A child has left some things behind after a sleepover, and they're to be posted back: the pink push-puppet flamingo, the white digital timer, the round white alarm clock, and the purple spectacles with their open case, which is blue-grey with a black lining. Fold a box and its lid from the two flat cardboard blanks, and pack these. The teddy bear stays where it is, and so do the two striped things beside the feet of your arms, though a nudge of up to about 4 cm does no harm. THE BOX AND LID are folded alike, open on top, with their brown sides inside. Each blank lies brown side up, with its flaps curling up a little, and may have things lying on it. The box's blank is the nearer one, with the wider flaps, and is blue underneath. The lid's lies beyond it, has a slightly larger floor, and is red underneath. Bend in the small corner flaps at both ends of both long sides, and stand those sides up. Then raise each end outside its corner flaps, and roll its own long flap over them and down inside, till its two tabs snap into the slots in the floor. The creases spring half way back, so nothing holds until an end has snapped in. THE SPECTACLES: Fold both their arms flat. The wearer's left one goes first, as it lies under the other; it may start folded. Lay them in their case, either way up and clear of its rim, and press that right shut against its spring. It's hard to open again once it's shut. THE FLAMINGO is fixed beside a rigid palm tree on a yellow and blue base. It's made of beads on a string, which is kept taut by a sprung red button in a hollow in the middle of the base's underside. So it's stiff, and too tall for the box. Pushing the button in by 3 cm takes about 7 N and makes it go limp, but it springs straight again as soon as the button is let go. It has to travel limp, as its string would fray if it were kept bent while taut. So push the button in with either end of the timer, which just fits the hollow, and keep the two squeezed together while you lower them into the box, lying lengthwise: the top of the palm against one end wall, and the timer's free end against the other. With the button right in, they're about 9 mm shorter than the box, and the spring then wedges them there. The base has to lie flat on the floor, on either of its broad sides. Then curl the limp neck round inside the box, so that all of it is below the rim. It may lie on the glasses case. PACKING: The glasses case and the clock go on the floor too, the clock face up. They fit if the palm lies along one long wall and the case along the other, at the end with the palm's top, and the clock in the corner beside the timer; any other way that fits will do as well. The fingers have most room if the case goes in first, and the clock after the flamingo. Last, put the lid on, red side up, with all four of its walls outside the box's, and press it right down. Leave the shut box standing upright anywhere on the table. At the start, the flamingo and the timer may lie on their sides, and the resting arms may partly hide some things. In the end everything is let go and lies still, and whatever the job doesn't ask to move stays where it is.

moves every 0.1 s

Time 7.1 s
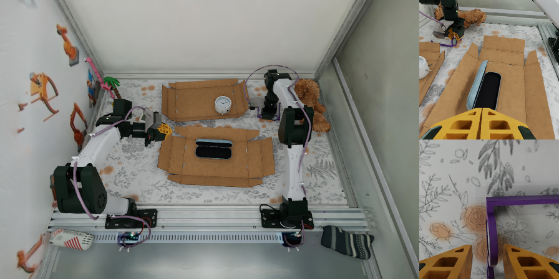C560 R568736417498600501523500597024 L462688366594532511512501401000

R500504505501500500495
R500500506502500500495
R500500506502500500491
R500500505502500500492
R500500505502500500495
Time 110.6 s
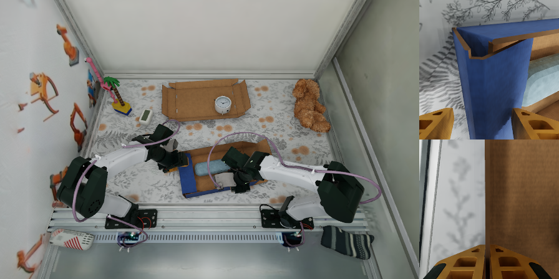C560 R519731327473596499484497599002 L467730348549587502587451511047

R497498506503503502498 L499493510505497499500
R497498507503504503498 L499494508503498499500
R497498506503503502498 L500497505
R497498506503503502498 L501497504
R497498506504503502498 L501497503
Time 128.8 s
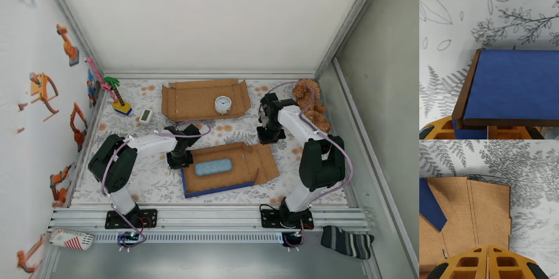C560 R561718367499600504600501509000 L466737350498600497599502516008

R532492482497493507500
R532491482497493508500
R531492482497493508500
R523505483496493512500
R515518483496492517500
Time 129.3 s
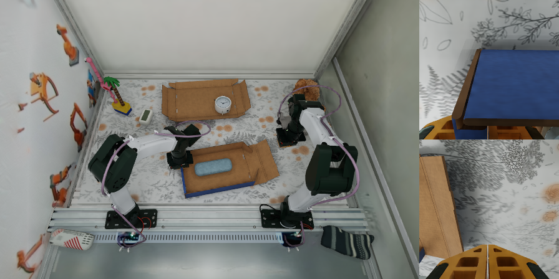C560 R576716362492600501599508509000 L466737350498600497599502516008

R502530486496492518500
R492532494498493517500
R485532502501493515500
R486524506502495512500
R489520507502496510500
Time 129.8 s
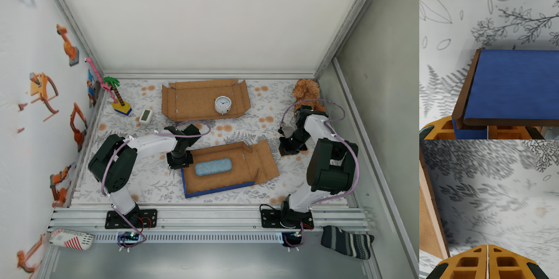C560 R577726358479598496597521511000 L466737350498600497599502516008

R490518507502497509500
R491520505501497509500
R491519502500498509500
R491517503500498508500
R491515503500498508500
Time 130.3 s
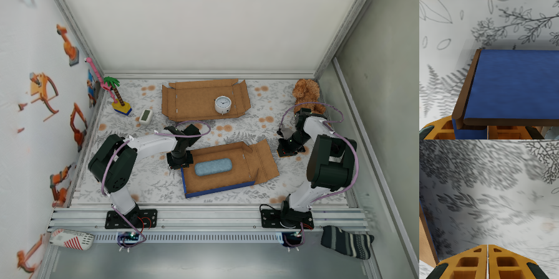C560 R576731359474597497596526512000 L466737350498600497599502516008

R491515502500498508500
R492516501500498508500
R492513501500498507500
R492510501500498507500
R492508501500498506500
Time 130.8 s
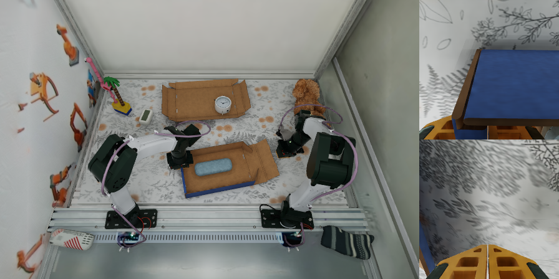C560 R576734359471596497595529513000 L466737350498600497599502516008

R493507500500498506500
R493507500499498505500
R493507499499498505500
R493507499499498505500
R493506499499498505500
R493506499499498505500
R493506499499498505500
R493506499499498505500
R493507499499498505500
R494506500499499505500
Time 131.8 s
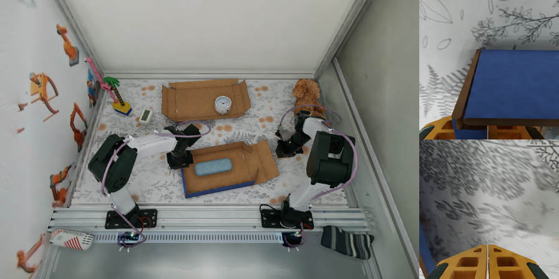C560 R575735359469595497594531514000 L466737350498600497599502516008

R495503500500499503500
R496502500
R497501500
R497501500
R497501500
R497501500
R497501500
R497501500
R497501500
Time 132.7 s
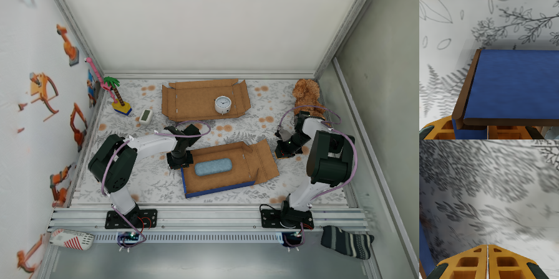C560 R574735359468595497594532514000 L466737350498600497599502516008

R498501500
hold
hold
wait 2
R490503497498500506500
R480505495497499512500
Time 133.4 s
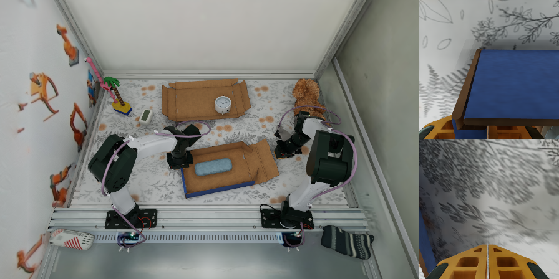C560 R573736359465594496593535514000 L466737350498600497599502516008

R472507494496499517500
R468506494496499519500
R467504495497499520500
R465503496497499521500
R464499495496499523500
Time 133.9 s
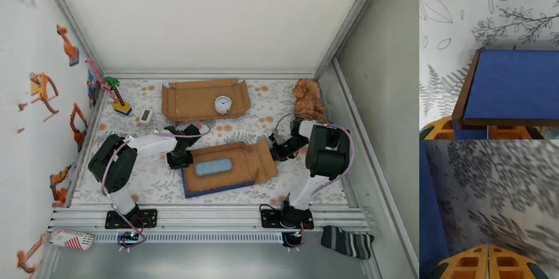C560 R563740357445583491582556511000 L466737350498600497599502516008

R465495494496499524500
R469491495497499518500
R471489495499499512500
R470485494499499507500
R469483493499500505500
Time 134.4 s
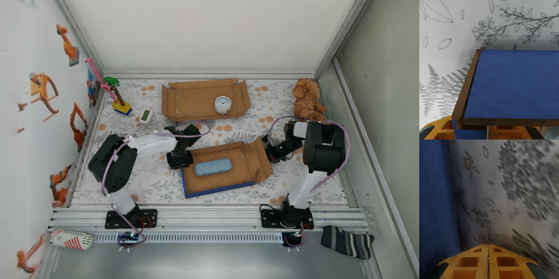C560 R553740355433573488572568512000 L466737350498600497599502516008

R469474494500501503500
R470465496501502503500
R476461498501503503500 L502500502
R483460498499504504500 L502500502
R489460497498503503500 L502500502
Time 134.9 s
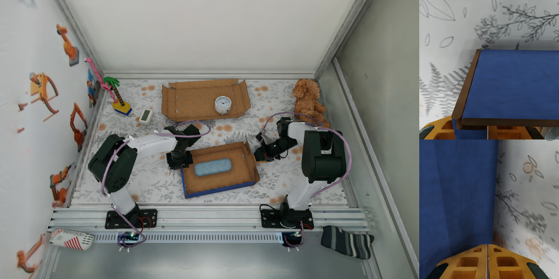C560 R546732354433573489572568513000 L465737350498600497599503516008

R491459497497502503500 L502500502
R489466498499501501515 L502500502
R487476497499501500515 L502500502
R486484495499501498526 L501500502
R486488496500501497515 L502500502
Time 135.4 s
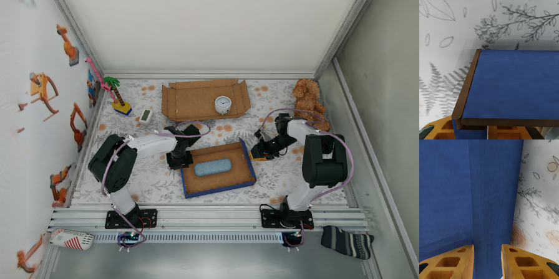C560 R542726354433573489572568512025 L465737350498600497599503516008

R489493497501502495515 L502500502
R492497499503502493508 L502500502
R494501499503502493505 L501500502
R495503500503501492508 L501500502
R496505500503501492508 L502500502
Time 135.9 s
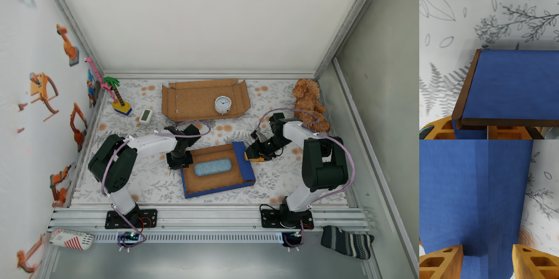C560 R540727353437577489576564512041 L465737350497600497599503516008

R497505500504501491500 L502500502
R498504501504501492500 L502500502
R500501502504501493500 L502500502
R502499502503501495500 L502500502
R502498502503501495500 L501500502
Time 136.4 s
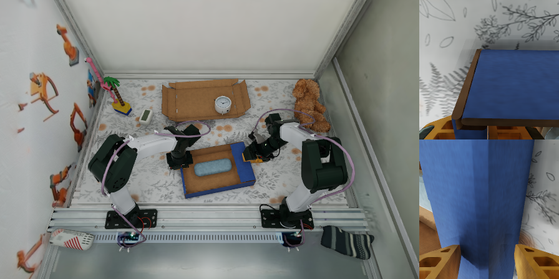C560 R538729353441580490579560512043 L465737350497600497599503516008

R502498502503501496500 L501500502
R502498502503501496500 L501500502
R502498502503501496500 L502500502
R502498502503501496500 L502500502
R502498502503501496500 L502500502
R502498502504500496500 L502500502
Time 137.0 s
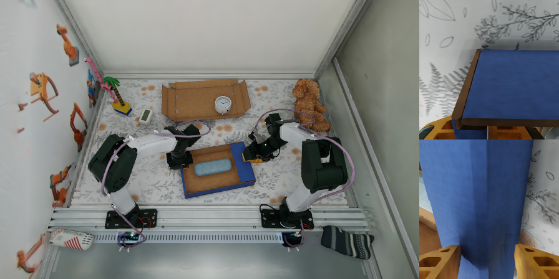C560 R538729353441580490579560511043 L465737350497600497599503516008

R502498502504500496500 L502500502
R502498502503500497500 L501500502
R502498502502500497500 L501501502
R502498502502500497500 L501501502
R502498502502500497500 L502501501
R501498502502500497500 L501501501
R502498502502500497500
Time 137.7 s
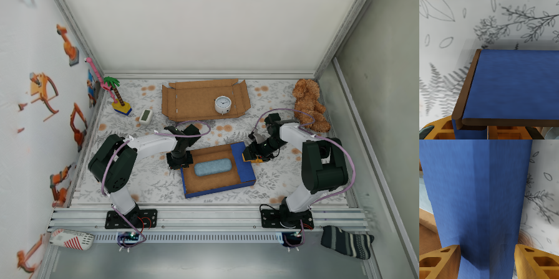C560 R539729353442581491580559512043 L465737350498600497599503516008

R501498502502500498500
R501498502
R501498502
R501498502
R501498501
R501498501
R501498501
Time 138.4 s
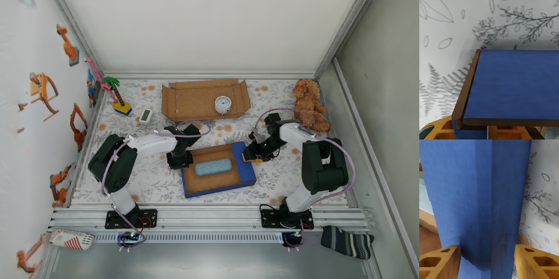C560 R539729353443582491581558512043 L466737350498600497599503516008

R501498501
R500498501
R500498501
R499500500502500495500
R497501500503500490500
R496502500504501487500
R496504500504502486500
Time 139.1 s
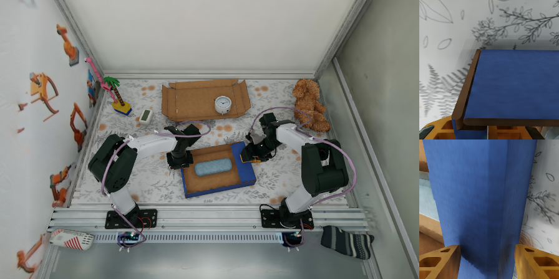C560 R537730352451587492585550515043 L466737350498600497599502516008

R500507501505503481500
R502511501505503477500
R504513501505503474494
R505514501505503473494
R505513501504504475495
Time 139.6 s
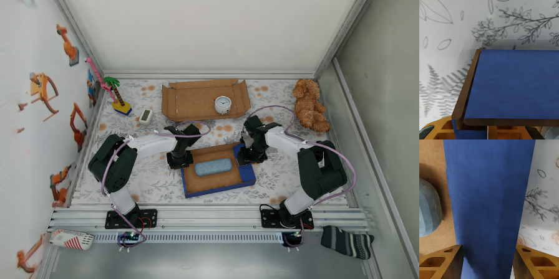C560 R537733351478597498596522518038 L466737350498600497599502516008

R504513501503504478500
R504514501501504481500
R504513500501503483500
R503509501500503487500
R504505503500503491500
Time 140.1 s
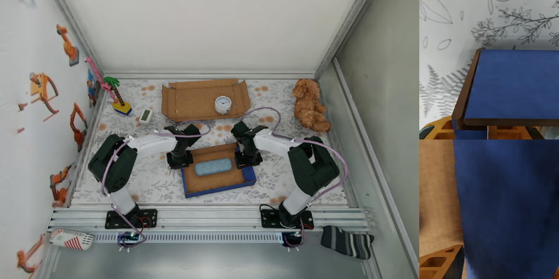C560 R538737350498600500598502518037 L466737350498600497599502516008

R506502504499503495500
R508501504499502496500
R509501504499502497500
R509501503499502497500
R510501503498501497500
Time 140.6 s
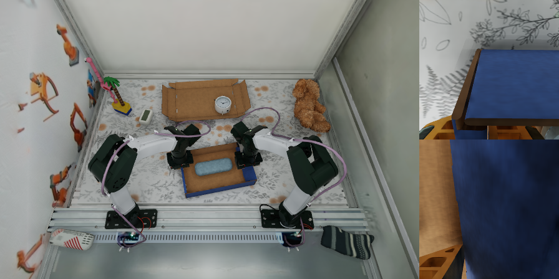C560 R538738351499600500599501516037 L466737351499600498599502516008

R510501502498501497500
R509501502498501497500 L499500498
R508501501499501497500 L498500498
R507501501498500497500 L498500498
R507501501498501497500 L498500498
R507501501499501497500 L498500497
R507501501498500497500 L498500497
R507501501498500497500 L498500498
R507501501498501497500 L497500498
R507501501498501497500 L497500498
R507501501499501497500 L498500497
R507501501499501497500 L498500497
R507501501498501497500 L498500497
R507501501498501497500 L497500498
R507501501499501497500 L497500498
R507501501498501497500 L497500498
R507501501498501497500 L498500497
R507501501498501497500 L498500497
R507501501499501497500 L498500497
R507501501498501497500 L498500498
R507501501499501497500 L497500498
R507501501499501497500 L497500498
R507501501499500497500 L498500498
R507501501499500497500 L498500497
R507501501498501497500 L498500498
R506498503500501498462 L497500498
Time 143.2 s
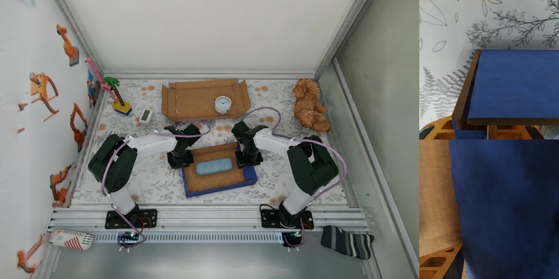C560 R540738351500600500599500516027 L466737351499600498599501516008

R504495505501501498462 L497500498
R499495506501500500484
R497496505501500501493
R497496505501500501493
R497496505501500501493
R497496505
R497496505
R497496505
R497496505
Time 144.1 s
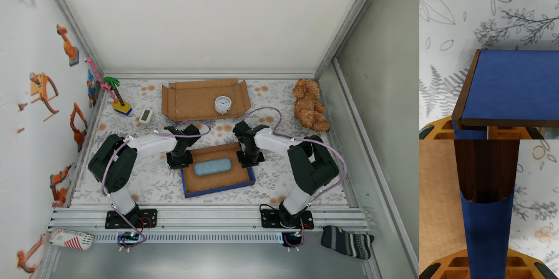C560 R541738351501600500599499516008 L465737350497600497599503516008

R497496505
R497496505
R496497505
R496498505
R496499504
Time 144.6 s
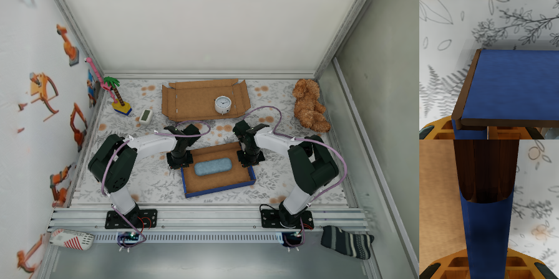C560 R541737351502600500599498516008 L466737350498600497599502517008

R496499504
R496499504
R496499504
R496499504
R496499504
R496499504
R497499504
R497500503
R498500502
R498500502
R498500502
R498500502
R487497492502506501493 L491497505500506500493
R477494481502512501493 L482494511500512499493
R476493479502514501493 L481493511501514499493
R472490474503517502493 L478490512501517499493
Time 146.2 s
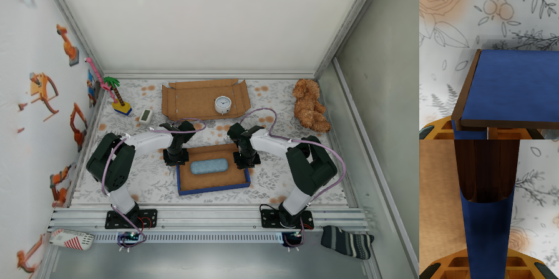C560 R536737348502600499600498507008 L461737354498600497600502507008

R471486470503518502493 L476486513502518499493
R475487474503515502493 L480486511502516498493
R473492475503516502493 L482491510502516498493
R473497478503515502493 L485496511502515498493
R472499479503515502493 L486498511502515498493
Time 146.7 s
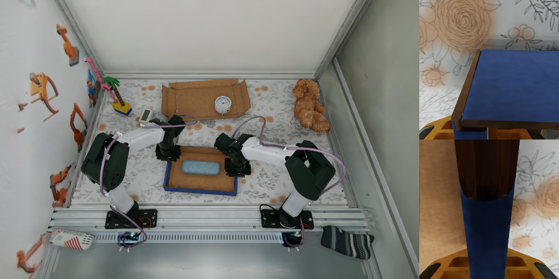C560 R525735337502600500599498487008 L453735359498600498599502487008

R480499487503511502493 L491498509502511498493
R482501490503509502493 L493499508502509498493
R483502492503508502493 L493500508502508498493
R482503492503508502493 L492501507501508499493
R484504494503507501493 L493501507501507499493
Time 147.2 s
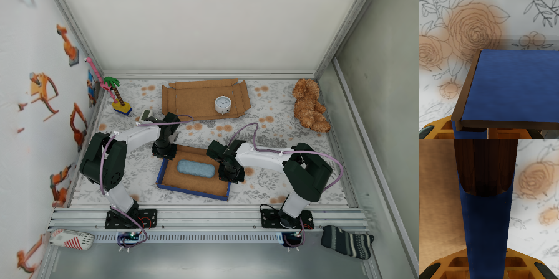C560 R519735332502600500597499476008 L450735361498600498597501476008

R487504495502506501493 L495502506501506499493
R488504496502505501493 L496502505501505499493
R489504496502505501493 L497503505501505499493
R490505496502505501493 L497503505501505499493
R490505496502505501493 L497504505501505499493
